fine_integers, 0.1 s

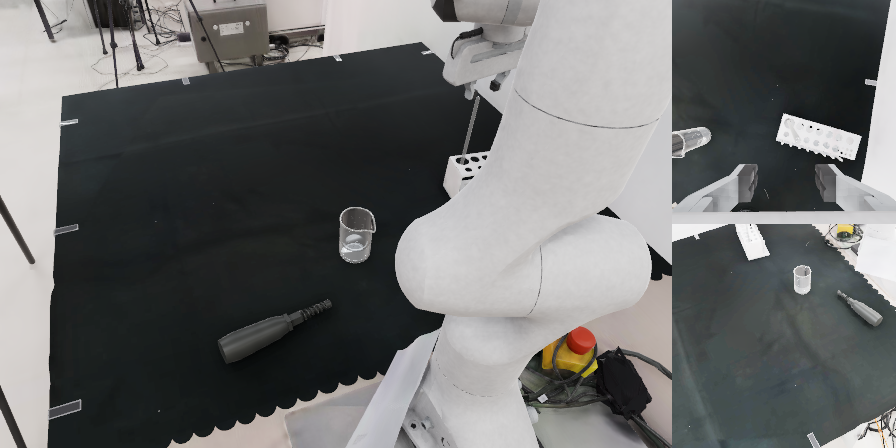R 456 -269 280, -1 0 -100, 17 -98 0, 50. Camera -240 299 750, 66 -25 -71, -34 -94 2
45641,-26898,27976,-31295,-2734,210,4972

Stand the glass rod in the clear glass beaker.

47737,-28010,26293,-31219,-2729,154,3015
